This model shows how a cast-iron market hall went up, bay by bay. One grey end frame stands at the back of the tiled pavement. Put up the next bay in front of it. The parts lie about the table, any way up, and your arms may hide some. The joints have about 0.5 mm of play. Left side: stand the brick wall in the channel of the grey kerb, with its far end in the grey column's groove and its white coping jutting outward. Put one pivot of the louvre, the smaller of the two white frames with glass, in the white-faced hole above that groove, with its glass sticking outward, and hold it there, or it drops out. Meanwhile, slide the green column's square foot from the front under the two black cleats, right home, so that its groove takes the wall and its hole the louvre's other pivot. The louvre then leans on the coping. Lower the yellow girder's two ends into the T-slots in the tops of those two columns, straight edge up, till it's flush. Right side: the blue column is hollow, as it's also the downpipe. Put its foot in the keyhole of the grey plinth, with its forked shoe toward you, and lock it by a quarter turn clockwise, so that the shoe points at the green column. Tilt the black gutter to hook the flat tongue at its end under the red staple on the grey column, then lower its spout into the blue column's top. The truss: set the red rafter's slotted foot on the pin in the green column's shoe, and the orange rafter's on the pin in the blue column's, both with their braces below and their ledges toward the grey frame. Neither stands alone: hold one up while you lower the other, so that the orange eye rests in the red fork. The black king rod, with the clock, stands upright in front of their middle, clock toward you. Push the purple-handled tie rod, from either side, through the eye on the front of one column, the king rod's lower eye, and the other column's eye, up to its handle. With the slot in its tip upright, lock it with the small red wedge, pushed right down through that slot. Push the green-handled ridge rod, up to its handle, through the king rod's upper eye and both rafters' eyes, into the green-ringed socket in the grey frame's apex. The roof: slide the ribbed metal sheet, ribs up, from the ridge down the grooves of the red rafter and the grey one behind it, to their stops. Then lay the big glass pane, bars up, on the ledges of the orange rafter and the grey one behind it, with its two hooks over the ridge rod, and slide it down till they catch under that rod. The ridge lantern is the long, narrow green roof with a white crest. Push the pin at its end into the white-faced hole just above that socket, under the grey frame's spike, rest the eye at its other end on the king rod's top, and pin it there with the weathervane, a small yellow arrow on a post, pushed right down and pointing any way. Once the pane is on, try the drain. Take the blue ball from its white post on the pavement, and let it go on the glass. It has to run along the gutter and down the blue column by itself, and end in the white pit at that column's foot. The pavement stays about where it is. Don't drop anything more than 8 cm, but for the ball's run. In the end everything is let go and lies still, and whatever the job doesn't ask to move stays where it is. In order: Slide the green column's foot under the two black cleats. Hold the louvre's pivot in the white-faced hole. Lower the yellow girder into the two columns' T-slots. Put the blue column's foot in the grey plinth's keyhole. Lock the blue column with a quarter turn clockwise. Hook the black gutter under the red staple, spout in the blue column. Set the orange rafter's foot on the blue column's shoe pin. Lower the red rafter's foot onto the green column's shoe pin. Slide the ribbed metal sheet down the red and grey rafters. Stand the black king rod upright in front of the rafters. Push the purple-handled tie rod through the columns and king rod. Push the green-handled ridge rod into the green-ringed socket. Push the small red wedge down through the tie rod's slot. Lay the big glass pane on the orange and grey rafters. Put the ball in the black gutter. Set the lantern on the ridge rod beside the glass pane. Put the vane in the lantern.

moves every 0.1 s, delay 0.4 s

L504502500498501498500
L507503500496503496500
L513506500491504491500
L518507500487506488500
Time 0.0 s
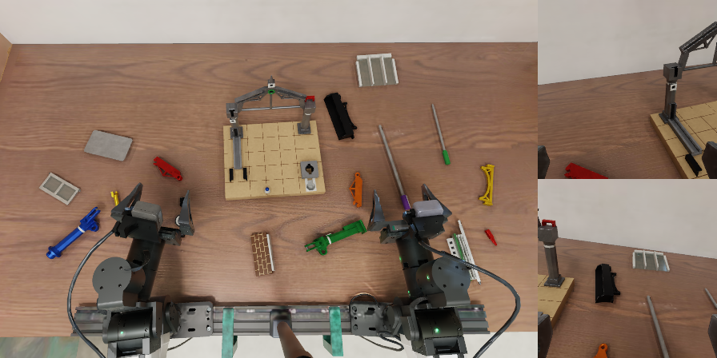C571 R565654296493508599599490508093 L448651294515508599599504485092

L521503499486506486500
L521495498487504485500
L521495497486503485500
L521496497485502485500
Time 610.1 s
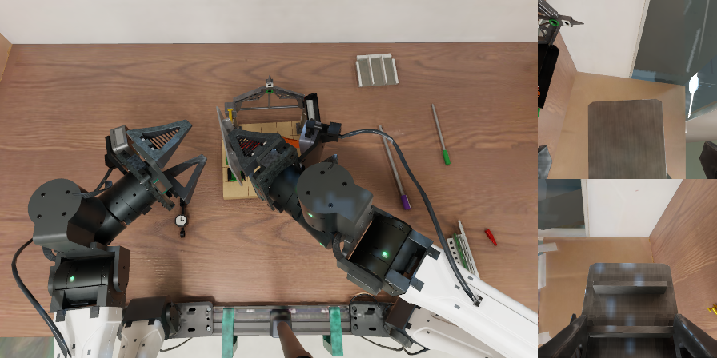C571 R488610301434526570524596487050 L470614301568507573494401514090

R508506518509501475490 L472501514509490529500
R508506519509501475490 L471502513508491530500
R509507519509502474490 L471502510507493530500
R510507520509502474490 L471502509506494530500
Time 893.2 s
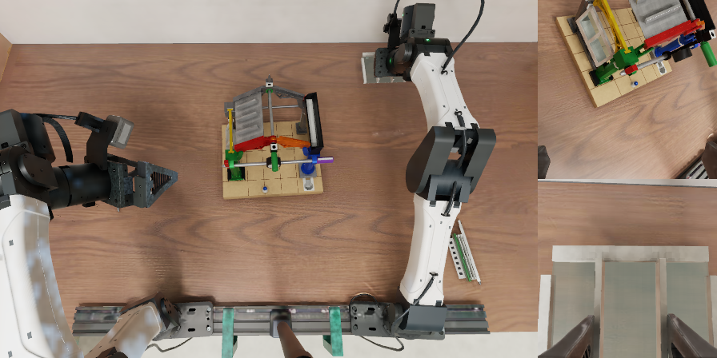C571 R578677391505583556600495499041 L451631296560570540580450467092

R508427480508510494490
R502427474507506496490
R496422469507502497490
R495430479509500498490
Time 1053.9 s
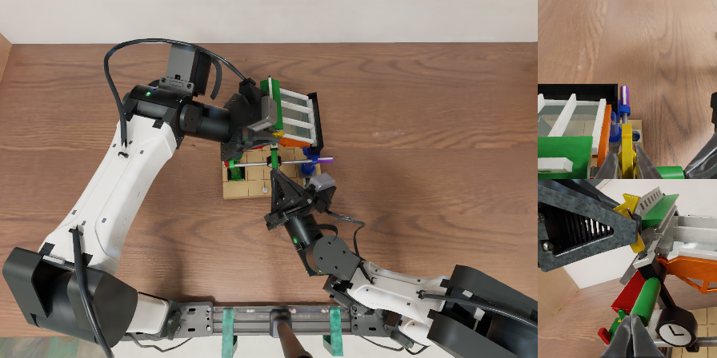C571 R502644302456493590575552541000 L503634314585552504507496400008

L498519501496499505493
L499519501496499505493
L499519501496500505493
L499519501496499505493
L499519502497499505493
L499519501496499505493
L499519501496500505493
L499519501496500505493
R501501499499501500500 L499519502496499505493
R502501497498502500500 L499519502496499505493
R502500495498503500500 L498519501496499505493
R503499493498504501500 L498519501497499505493
R503497494499503502500 L499518501496499505493
R502493494500502504500 L499517500496500504493
R500491494501500505500 L499514500497500504493
R498490493501499505500 L499513499497500504493
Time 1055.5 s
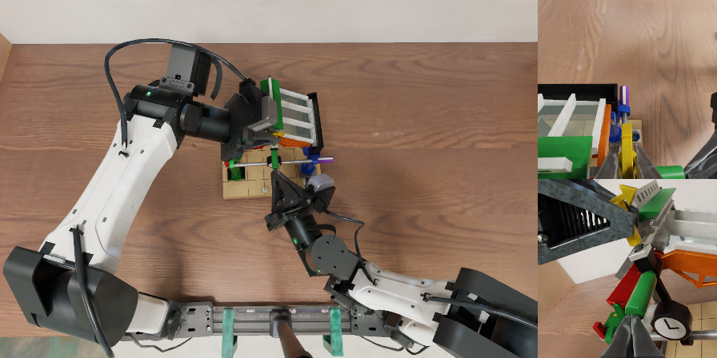C571 R502646301458498591578549538000 L503634314585553503507496400008

R496491493501498505500 L499514499497500504493
R496490493501498505500 L499514499497500504493
R495491492501497505500 L499514499497500504493
R495490492501497505500 L499514499497500504493
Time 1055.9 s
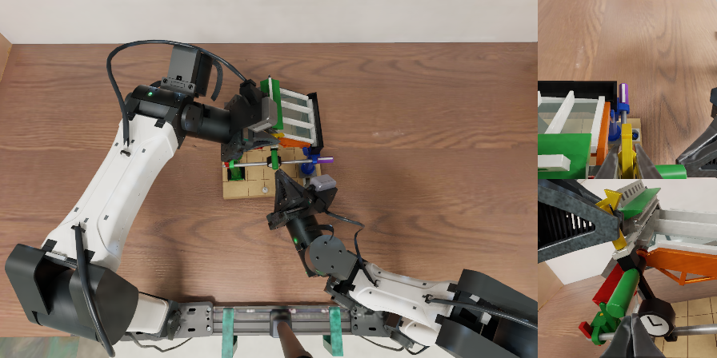C571 R504647302462499592580549534000 L503635314585553503507495400008

R495490492501497505500 L499514499497500504493
R495490492502497505500 L499513499497500504493
R494490492502497505500 L499513500497499504493
R494490492502497505500 L499512501497499504493
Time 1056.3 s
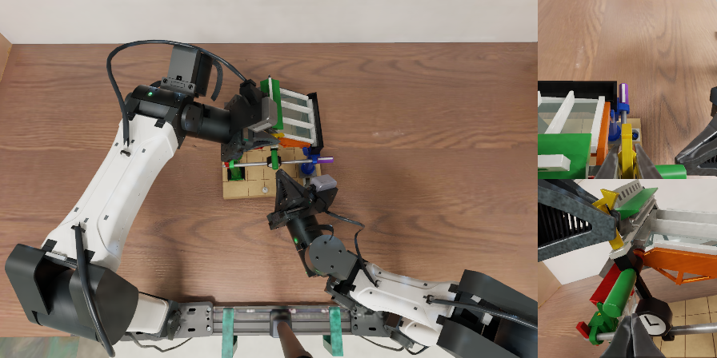C571 R504647302462499593581548533000 L503635314585553503506495400008

R494490493502497505500 L499513500497499504493
R494490493502497505500 L498513501497499504493
R494490492502497505500 L498512501497499504493
R494490492502497505500 L498513500497499504493
R494490493502497505500 L499512500497499504493
R494490493502497505500 L499512500497499504493
R494490492502497505500 L499513501497499504493
R499495490501498503500 L499512501497499504493
R504499487500500501500 L498512501497499504493
R506498477501499502500 L499512501497499504493
R506494468501498504500 L499512501497499504493
R505492466502497505528 L499512501497499504493
R505491469502498505528 L498512501497499504493
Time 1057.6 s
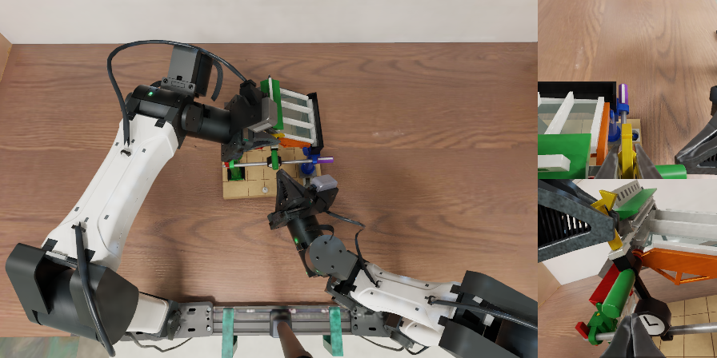C571 R505648302463500593582548532000 L503635314585553503506495400008

R503494476501498504535 L499509500498500503493
R502494482501498503519 L500505500499500502493
R500495488501498503509 L500506500499500502514
R498496490501498503500 L500506500499500502512
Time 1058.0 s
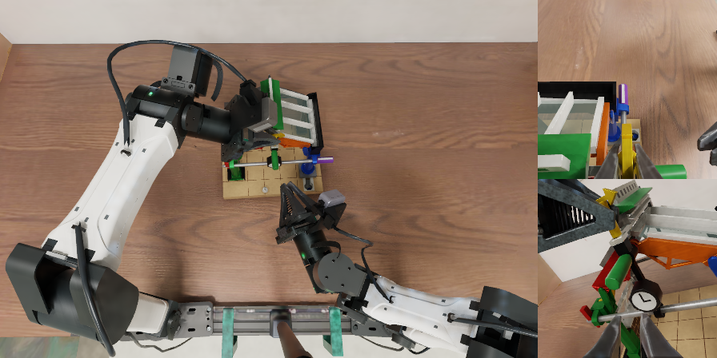C571 R508648294462500593581549533027 L504635314585552503506495400008

R496496491501497503500 L500506500499500502509
R496496491501497502500
R495496491501496502500
R495496491501496503500
